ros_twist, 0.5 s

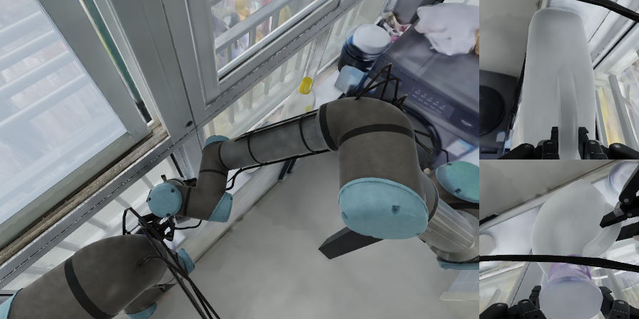R 580 142 325, 39 -22 -89, 39 92 -6, 67. L 555 223 244, 28 -77 -57, 94 34 0, 25. Camera 206 220 1220, 31 -30 -90, -70 -72 0

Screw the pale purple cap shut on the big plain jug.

right_twist: {linear: {x: -0.001, y: -0.001, z: 0.000}, angular: {x: -0.03, y: -0.03, z: -0.80}}
right_gripper: {position: 0.027}
left_twist: {linear: {x: 0.000, y: 0.000, z: 0.000}, angular: {x: 0.00, y: 0.00, z: 0.00}}
left_gripper: {position: 0.000}
